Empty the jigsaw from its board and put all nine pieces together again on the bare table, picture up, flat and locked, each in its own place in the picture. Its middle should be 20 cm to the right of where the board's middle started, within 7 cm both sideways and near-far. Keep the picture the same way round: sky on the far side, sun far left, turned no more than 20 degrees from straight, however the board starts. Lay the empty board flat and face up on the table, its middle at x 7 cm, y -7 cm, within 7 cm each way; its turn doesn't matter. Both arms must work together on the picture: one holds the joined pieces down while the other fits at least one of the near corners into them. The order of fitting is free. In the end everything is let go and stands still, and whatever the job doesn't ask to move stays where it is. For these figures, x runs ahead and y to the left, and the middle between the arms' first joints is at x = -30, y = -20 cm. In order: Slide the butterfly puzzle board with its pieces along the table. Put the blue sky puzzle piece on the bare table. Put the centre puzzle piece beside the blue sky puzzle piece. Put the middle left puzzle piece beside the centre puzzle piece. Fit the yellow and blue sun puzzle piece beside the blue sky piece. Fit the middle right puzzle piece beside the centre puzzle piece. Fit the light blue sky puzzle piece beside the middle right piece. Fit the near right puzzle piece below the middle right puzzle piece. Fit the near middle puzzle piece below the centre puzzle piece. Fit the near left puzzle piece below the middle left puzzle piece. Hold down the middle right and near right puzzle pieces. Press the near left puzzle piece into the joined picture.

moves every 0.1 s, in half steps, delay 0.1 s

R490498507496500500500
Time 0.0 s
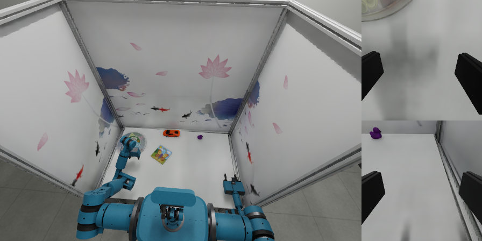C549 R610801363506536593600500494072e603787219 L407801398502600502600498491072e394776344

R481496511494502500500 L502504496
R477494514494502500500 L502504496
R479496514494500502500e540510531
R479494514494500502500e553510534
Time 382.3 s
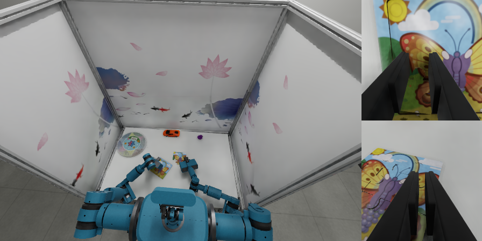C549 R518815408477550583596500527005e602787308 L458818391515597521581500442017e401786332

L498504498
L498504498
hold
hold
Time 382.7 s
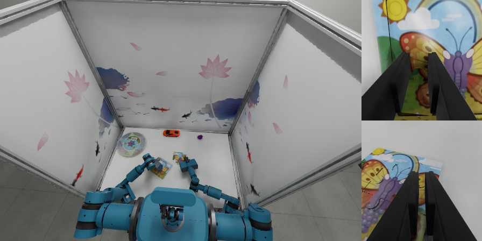C549 R518815408477550583596500527005e602787308 L458819390515597521581499442017e400786331

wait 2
L500502498
L500504498
L498504498
hold
L500504500
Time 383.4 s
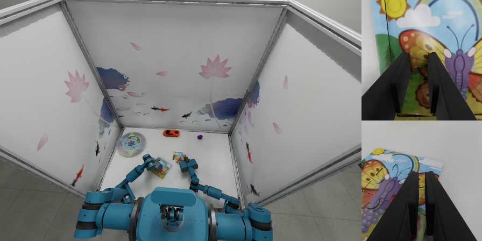C549 R518815408477550583596500527005e602787308 L457820390515597521581499442016e400786331

L500504498
L498504498
L500506500
hold
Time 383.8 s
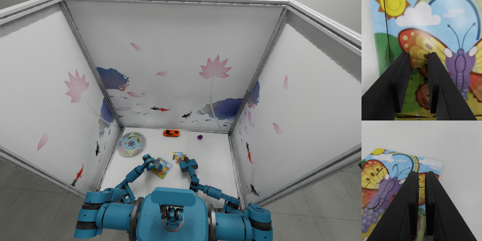C549 R518815408477550583596500527005e602787308 L458820390516596521581499442016e400787330

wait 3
L500500498
L502498498
L504496502
L504494502
L500496500
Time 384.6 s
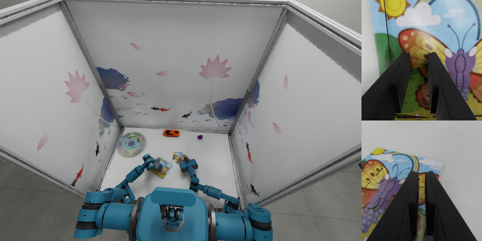C549 R518815408477550583596500527005e602787308 L457820390515597521581500442016e400787331

L498500500
hold
L498502498
L498504500
L500504500
L500502500
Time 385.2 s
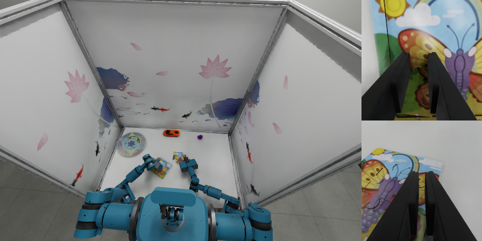C549 R518815408477550583596500527005e602787308 L458820390516597521581500442016e400787331

L500504500
hold
hold
hold
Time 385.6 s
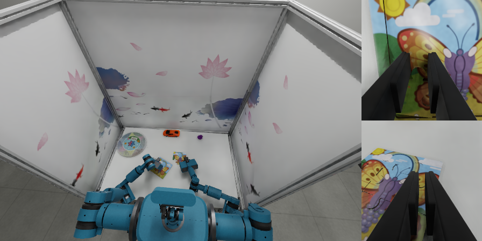C549 R518815408477550583596500527005e602787308 L458820390516596521581499442016e400787331

hold
L500498500
L502498500
L504496500
L504492502
L500496502
L498502500
L498502498
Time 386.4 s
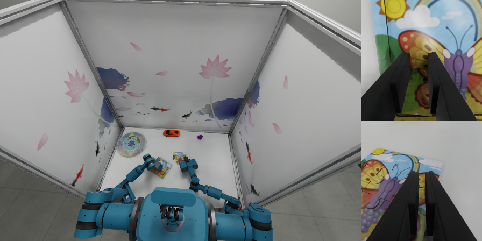C549 R518815408477550583596500527005e602787308 L458820390515597521581500442016e400786331

L498502498
L498504500
hold
L500504500
L498504500
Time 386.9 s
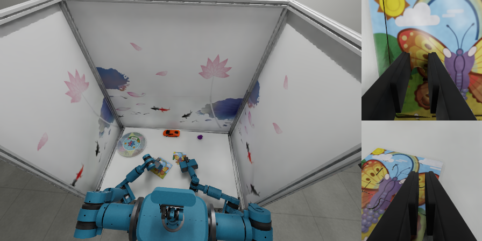C549 R518815408477550583596500527005e602787308 L458820390516596521581499442016e400787331

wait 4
L502500500
L504498498
L502494500
L502492504
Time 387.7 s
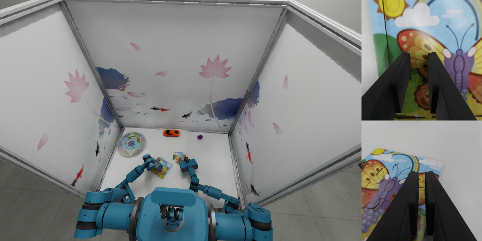C549 R518815408477550583596500527005e602787308 L457820390515597521581500442016e400787331

L500496502
L498502498
L496504498
hold
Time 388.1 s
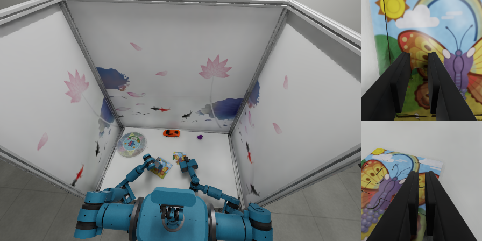C549 R518815408477550583596500527005e602787308 L458820390515597521581500442016e400786331

L498502500
L498504500
hold
hold
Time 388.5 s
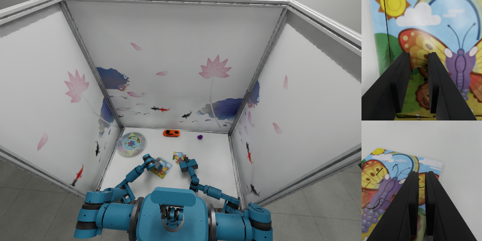C549 R518815408477550583596500527005e602787308 L457820390516597521581500442016e400787331

L500502500
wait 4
L500502500500500500491
L500502500500500500491
hold
